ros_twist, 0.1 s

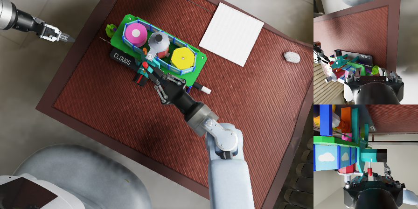R 477 -30 177, 30 95 0, -95 30 -5, 13. L 448 208 192, 27 -51 -82, 11 86 -50, 53. Camera 266 -169 1118, 13 7 -99, 45 -89 0

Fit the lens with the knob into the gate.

right_twist: {linear: {x: 0.002, y: -0.002, z: -0.022}, angular: {x: 0.00, y: 0.00, z: 0.00}}
right_gripper: {position: 0.000}
left_twist: {linear: {x: 0.000, y: 0.000, z: 0.000}, angular: {x: 0.00, y: 0.00, z: 0.00}}
left_gripper: {position: 0.053}
